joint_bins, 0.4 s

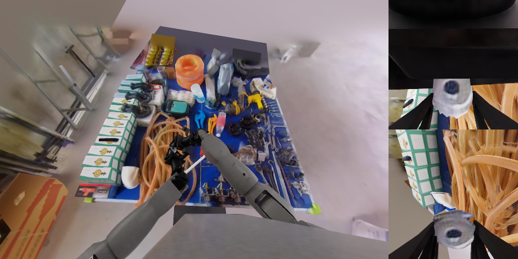R joints -14 -8 41 80 -105 -49 -38, 472 182 247, 1 76 -65, -9 -65 -76, 49. L joints -12 30 -39 -103 0 40 -46, 443 187 243, 87 29 -38, -11 -66 -75, 49. Torso joints -38. Base. Head 0 60. Camera 162 60 997, 50 0 -87, 0 -100 0

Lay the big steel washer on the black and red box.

129 128 129 128 128 128 124 21 127 127 128 127 128 128 127 20 128 128 128 128 128 128
